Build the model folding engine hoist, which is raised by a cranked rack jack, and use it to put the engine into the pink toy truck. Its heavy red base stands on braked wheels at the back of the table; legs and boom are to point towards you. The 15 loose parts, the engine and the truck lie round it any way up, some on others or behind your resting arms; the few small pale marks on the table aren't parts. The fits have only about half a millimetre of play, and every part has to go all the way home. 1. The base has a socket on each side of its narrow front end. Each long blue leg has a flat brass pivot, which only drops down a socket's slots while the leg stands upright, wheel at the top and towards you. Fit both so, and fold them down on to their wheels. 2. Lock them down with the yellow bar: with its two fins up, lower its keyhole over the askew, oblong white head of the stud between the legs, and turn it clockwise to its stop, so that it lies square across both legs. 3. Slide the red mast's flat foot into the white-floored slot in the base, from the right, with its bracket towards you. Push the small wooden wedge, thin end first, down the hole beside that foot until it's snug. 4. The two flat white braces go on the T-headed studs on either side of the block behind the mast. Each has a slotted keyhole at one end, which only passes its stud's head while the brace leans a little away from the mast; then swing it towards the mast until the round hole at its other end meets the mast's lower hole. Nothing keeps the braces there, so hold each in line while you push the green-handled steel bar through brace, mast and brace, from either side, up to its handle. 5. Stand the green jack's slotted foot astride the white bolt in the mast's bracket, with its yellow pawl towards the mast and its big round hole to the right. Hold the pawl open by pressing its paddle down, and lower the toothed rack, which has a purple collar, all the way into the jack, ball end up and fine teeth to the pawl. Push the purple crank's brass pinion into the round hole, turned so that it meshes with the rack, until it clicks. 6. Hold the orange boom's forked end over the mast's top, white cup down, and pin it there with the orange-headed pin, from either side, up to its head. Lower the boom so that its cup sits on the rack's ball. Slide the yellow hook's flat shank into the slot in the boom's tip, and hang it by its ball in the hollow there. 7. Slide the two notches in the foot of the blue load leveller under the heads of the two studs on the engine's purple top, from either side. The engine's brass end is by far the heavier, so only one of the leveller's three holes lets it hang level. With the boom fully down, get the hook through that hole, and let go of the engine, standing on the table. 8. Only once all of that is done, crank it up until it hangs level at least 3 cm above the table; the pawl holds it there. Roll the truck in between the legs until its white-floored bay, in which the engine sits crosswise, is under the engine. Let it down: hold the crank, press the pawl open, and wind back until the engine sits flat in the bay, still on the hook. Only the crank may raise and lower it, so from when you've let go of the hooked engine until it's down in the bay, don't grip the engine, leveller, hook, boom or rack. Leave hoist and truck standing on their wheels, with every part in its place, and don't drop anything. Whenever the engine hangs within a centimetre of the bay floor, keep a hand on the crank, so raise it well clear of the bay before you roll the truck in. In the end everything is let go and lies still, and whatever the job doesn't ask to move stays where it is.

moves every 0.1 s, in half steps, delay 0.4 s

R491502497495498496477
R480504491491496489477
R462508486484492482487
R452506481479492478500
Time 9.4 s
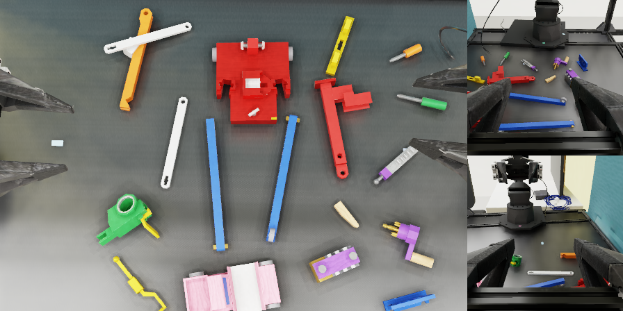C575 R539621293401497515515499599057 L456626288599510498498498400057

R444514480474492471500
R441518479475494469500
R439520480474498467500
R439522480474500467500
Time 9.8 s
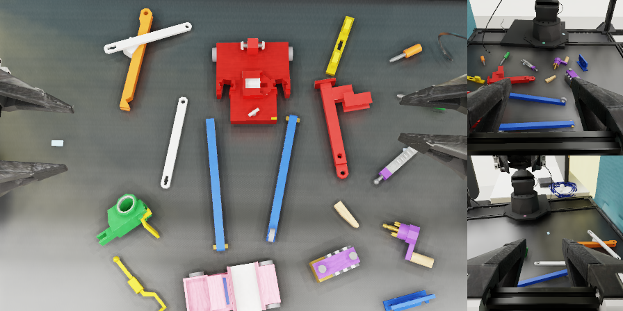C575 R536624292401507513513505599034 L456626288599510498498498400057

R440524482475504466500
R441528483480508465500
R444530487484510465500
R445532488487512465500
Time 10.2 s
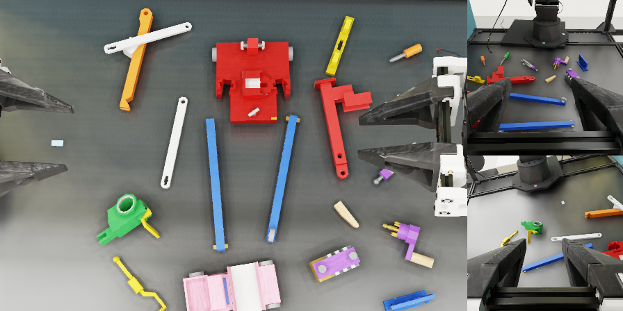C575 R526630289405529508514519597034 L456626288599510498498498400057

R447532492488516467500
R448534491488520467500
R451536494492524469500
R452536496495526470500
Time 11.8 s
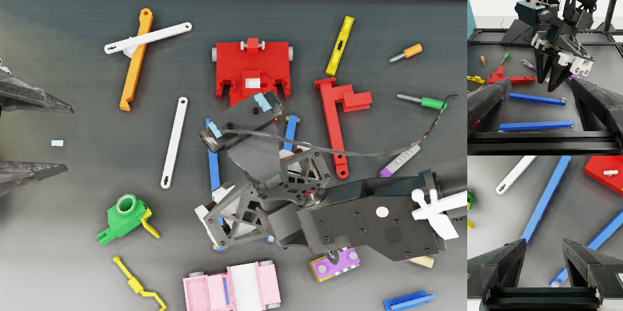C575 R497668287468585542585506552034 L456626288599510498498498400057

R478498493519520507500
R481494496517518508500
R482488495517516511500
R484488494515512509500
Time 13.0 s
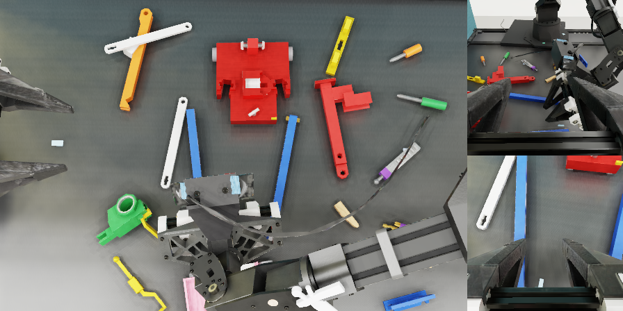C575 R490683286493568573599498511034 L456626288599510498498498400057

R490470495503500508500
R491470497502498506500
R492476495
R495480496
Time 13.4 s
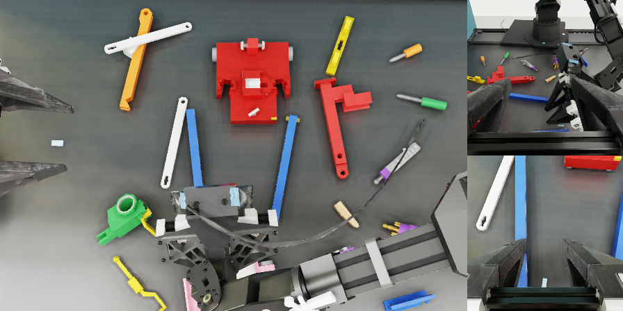C575 R490684286494565576600499508034 L456626288599510498498498400057

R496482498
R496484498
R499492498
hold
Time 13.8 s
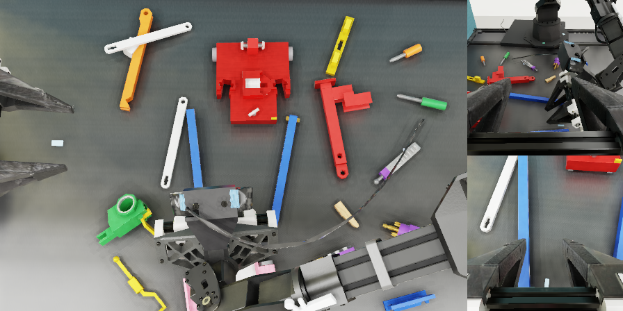C575 R489683285493564576600500508034 L456626288599510498498498400057

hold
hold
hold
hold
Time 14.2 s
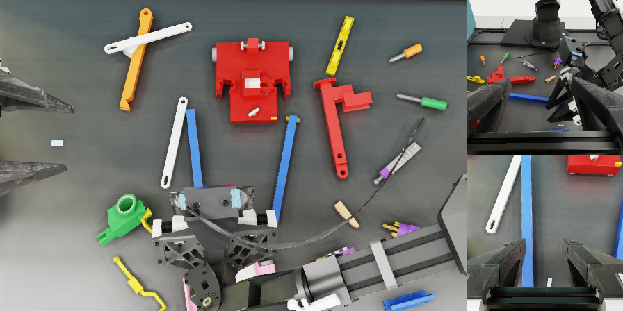C575 R489681285492564576600502509034 L456626288599510498498498400057

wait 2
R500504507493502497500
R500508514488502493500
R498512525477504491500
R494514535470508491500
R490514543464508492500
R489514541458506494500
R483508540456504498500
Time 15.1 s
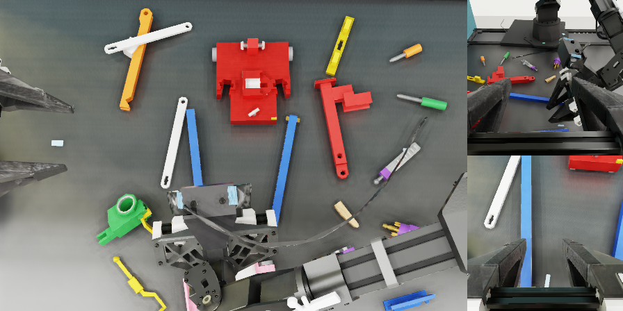C575 R489682285493568573599499510034 L456626288599510498498498400057

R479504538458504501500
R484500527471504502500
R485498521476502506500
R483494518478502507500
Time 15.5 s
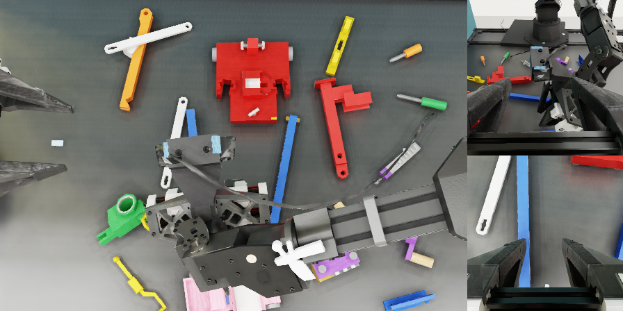C575 R488684291499582558599494510034 L456626288599510498498498400057

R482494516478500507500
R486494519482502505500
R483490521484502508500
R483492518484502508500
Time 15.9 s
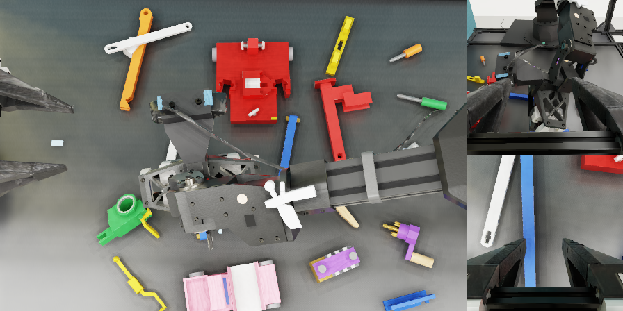C575 R485685295499591542599496511034 L456626288599510498498498400057

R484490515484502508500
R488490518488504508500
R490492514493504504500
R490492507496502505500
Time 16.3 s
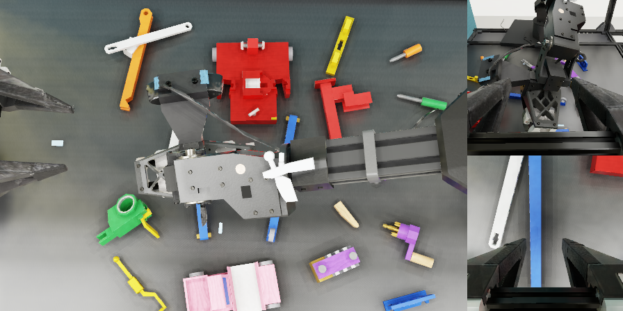C575 R484685297497594533599499513034 L456626288599510498498498400057

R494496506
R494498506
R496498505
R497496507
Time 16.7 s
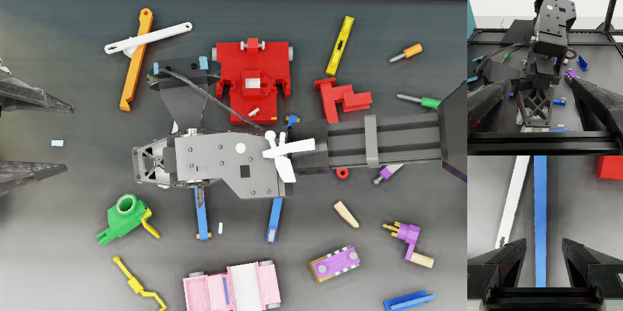C575 R483684299495596528599501513034 L456626288599510498498498400057

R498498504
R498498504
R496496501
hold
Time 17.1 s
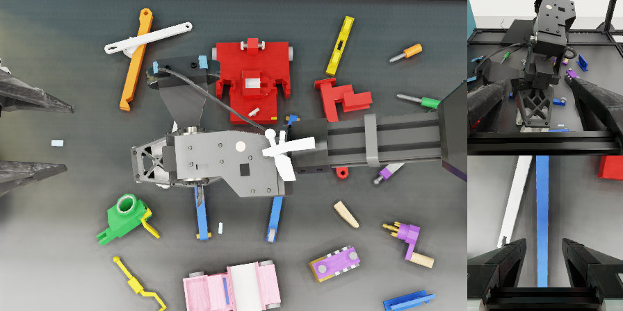C575 R482684299494596527599502513034 L456626288599510498498498400057

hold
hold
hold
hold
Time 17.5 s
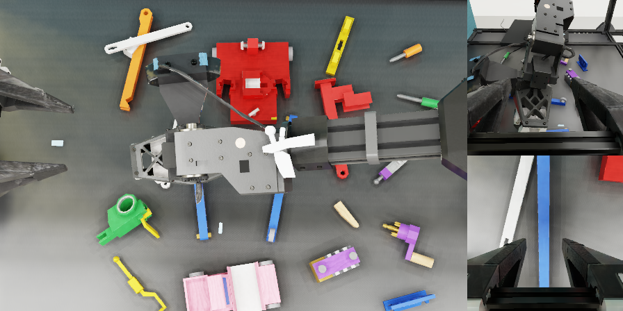C575 R482684299494596527599503512034 L456626288599510498498498400057

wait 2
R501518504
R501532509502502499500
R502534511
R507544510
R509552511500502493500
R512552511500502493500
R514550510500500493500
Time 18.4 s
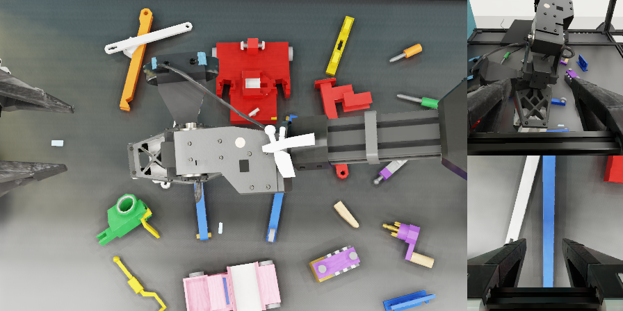C575 R480683300491596527599505513034 L456626288599510498498498400057

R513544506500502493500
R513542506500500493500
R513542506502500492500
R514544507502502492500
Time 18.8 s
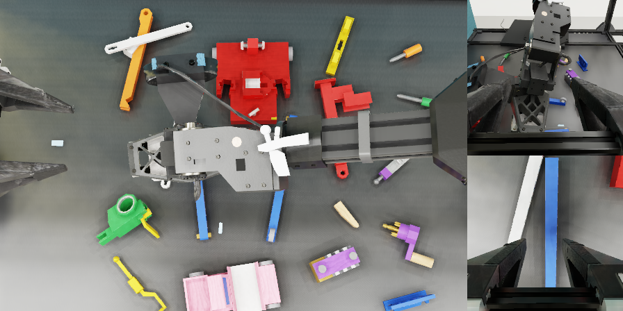C575 R480687301491596527599506513034 L456626288599510498498498400057

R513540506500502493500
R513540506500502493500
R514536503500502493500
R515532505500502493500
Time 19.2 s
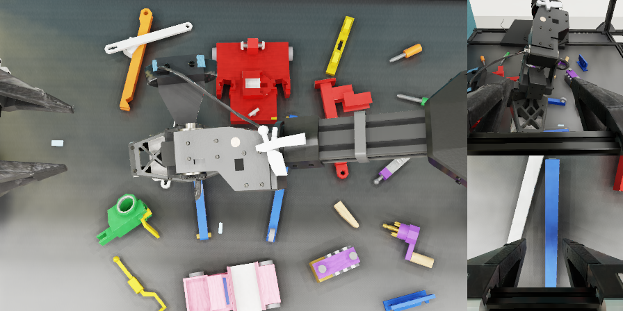C575 R479689302491596527599505513034 L456626288599510498498498400057

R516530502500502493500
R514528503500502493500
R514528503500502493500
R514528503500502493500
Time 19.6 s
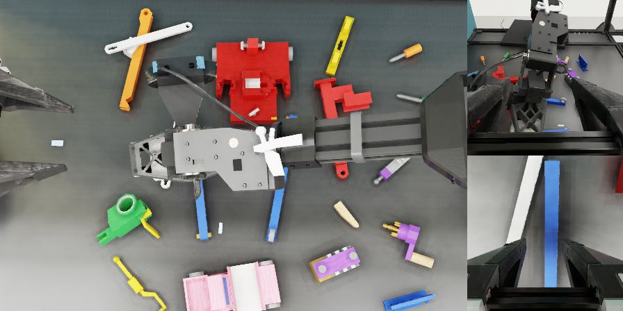C575 R479691302491596527599505513034 L456626288599510498498498400057

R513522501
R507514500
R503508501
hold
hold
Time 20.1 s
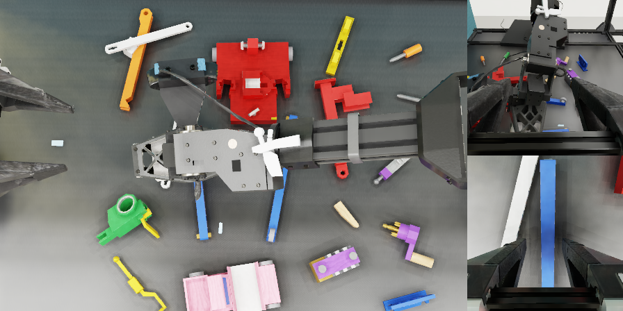C575 R480693302493596527599503512034 L456626288599510498498498400057

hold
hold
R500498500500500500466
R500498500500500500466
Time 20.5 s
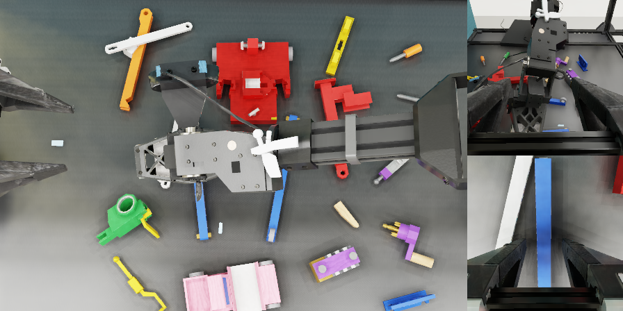C575 R481694302495596528599502512034 L456626288599510498498498400057

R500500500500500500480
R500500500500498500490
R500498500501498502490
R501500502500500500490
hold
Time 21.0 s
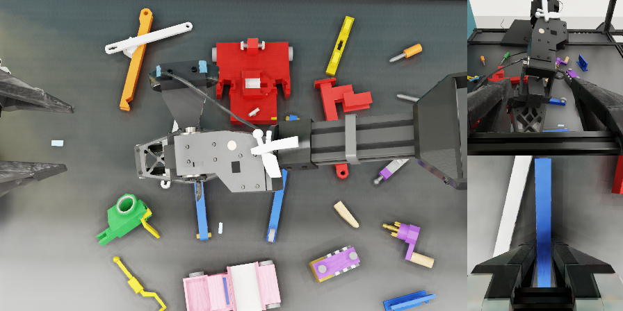C575 R481694302495596528599502512010 L456626288599510498498498400057

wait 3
R500476500 L500500500500500500472
R499454498 L500500500500500500472
R502430484510494501490 L500500500500500500482
R499410469518486502490
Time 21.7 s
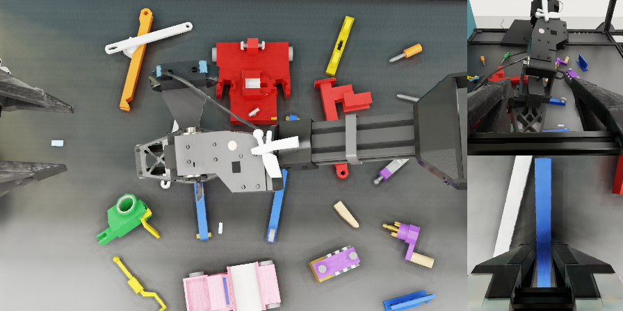C575 R481694302495596528599502512010 L456626288599510498498498400057

R493424471518488505490
R498432453524484504490
R506430451531480504490
R505444461524484504490
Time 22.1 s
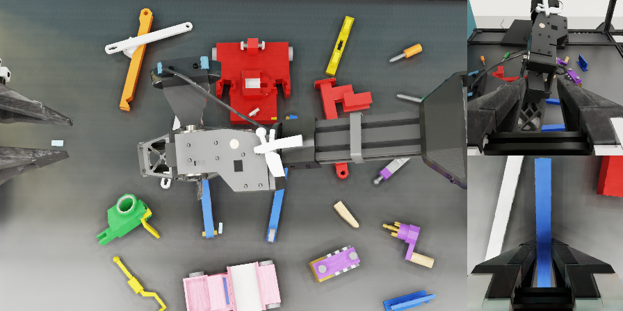C575 R483690303498595531599498513010 L456626288599510498498498400029

R505440456527482504490
R509434458532482505490
R506444465526486507490
R504438459527484509490
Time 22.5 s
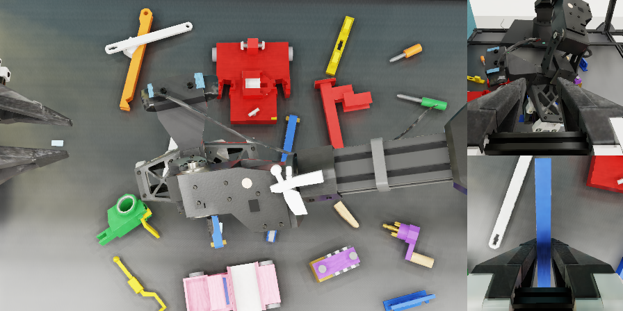C575 R484680296494590544598496522010 L456626288599510498498498400029

R507432455531484511490
R505440463525486510490
R505438456527484511490
R505430456529482515490
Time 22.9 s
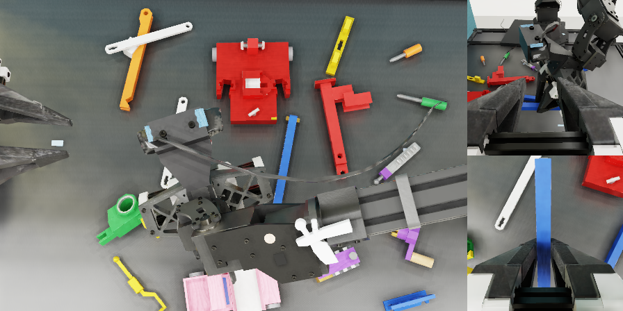C575 R486672290488581557595493530010 L456626288599510498498498400029

R506436462525486512490
R508434454524484515490
R508430454526484519490
R506436458524484518490
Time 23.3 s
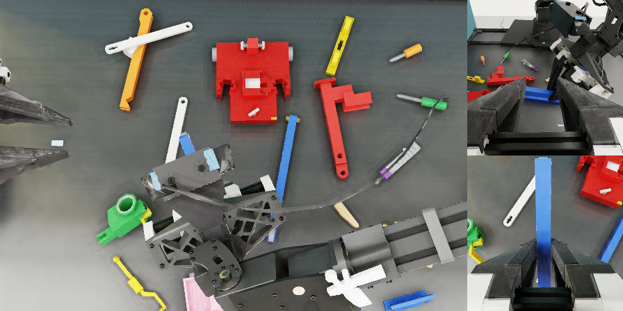C575 R487663284479570568593492537010 L456626288599510498498498400029

R507434452524484518490
R510430450525482520490
R511432455522484519490
R514432448520482520490
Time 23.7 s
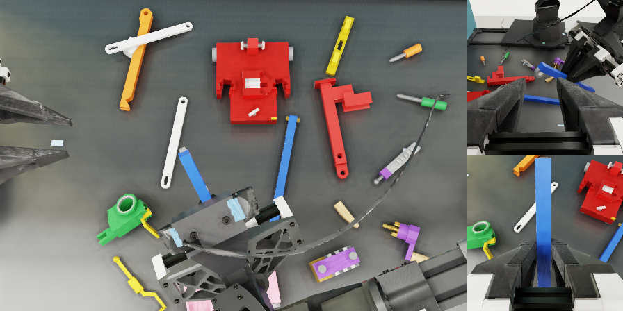C575 R488654277468557575590493544010 L456626288599510498498498400029

R513428446523482524490
R512440456518486520490
R511444459515486519490
R513446461515488519490
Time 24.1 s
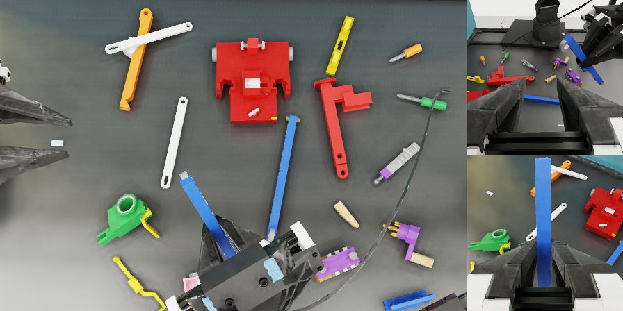C575 R490644270456543578586495551010 L456626288599510498498498400029

R509460473510492515490 L511494498503502505500
R507478481505494508490 L522488493506502513500
R503488493 L538480485510508520500
R502490496 L545472478514510525500
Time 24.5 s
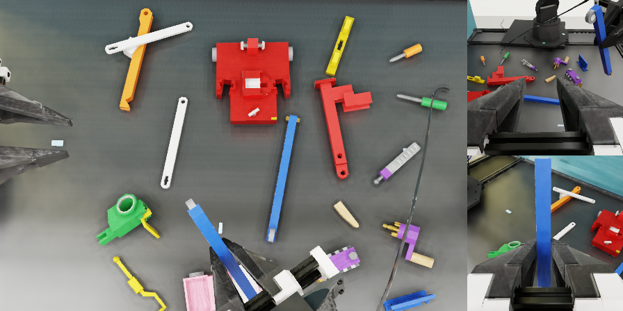C575 R492635262445530578582498558010 L456626288599510498498498400029

R501492494 L551474464516518528500
R501492494 L551472457517524530500
R501492494 L548476449511528528500
R502496496 L543474445506530527500
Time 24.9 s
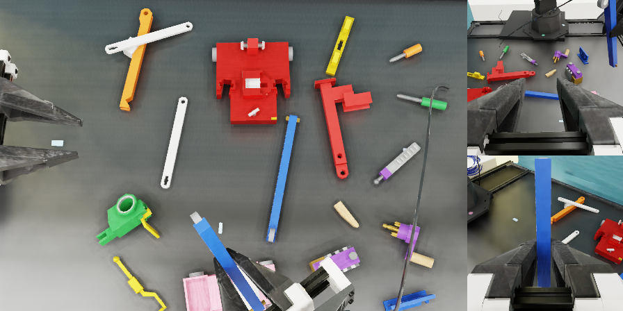C575 R493632260442526578580499560010 L460625287598519496496501400029

L540476445505534526500
L536476445505536523500
L535480451503538519500
L533478455501538516500
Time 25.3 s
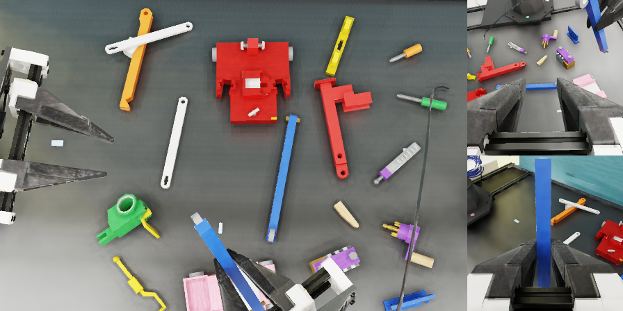C575 R493632260442525577580500560010 L468622280592538486481511402029

L531482468497538514500
L530484476496538512500
L532484491492540510500
L532486501488538508500
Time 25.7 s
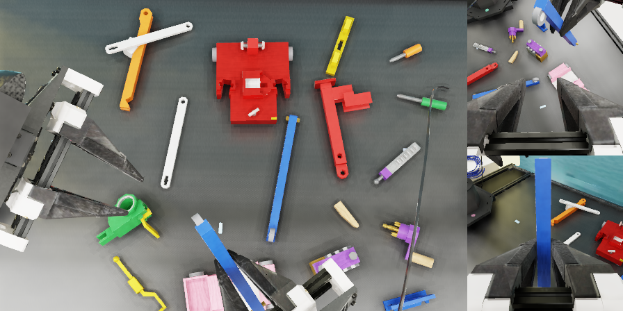C575 R493631260442525577580500560010 L475621271579552469457511410029

L521486503488524503500
L518480505487520499500
L517478503490522495500
L519476507488522493500
